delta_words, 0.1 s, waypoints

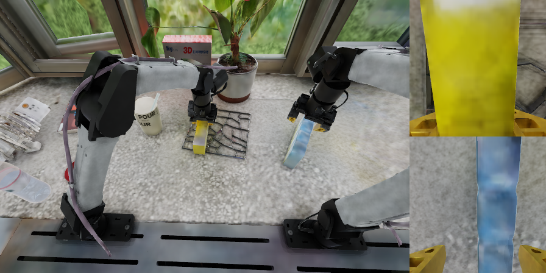R 320 439 385, 10 98 18, 86 0 -52, 60. L -11 516 463, 2 98 20, 99 0 -12, 34. Camera 560, -1 80 60, 100 1 0

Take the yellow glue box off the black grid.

R left 2 ccw 1 open 1 L left 4 up 31 near 25 tipaway 1 ccw 5 tipright 1 close 5
